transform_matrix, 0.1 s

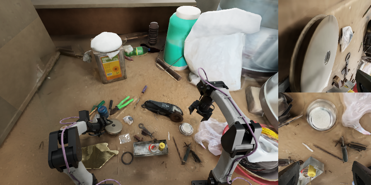R 340 -282 201, -8 8 -99, -71 -70 0, 65. L 362 273 63, 37 -63 -68, 41 -55 73, 72. Camera -61 72 916, 64 -2 -77, -3 -100 -1
right matrix: 0.696 -0.714 -0.080 0.340 -0.709 -0.700 0.083 -0.282 -0.116 -0.001 -0.993 0.201; gripper: 0.065
left matrix: 0.832 0.410 0.373 0.362 0.552 -0.546 -0.630 0.273 -0.055 0.730 -0.681 0.063; gripper: 0.072

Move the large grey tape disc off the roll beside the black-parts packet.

right matrix: 0.695 -0.714 -0.081 0.340 -0.709 -0.700 0.083 -0.282 -0.116 0.000 -0.993 0.201
left matrix: 0.834 0.366 0.412 0.369 0.551 -0.538 -0.638 0.275 -0.011 0.759 -0.651 0.076; gripper: 0.080
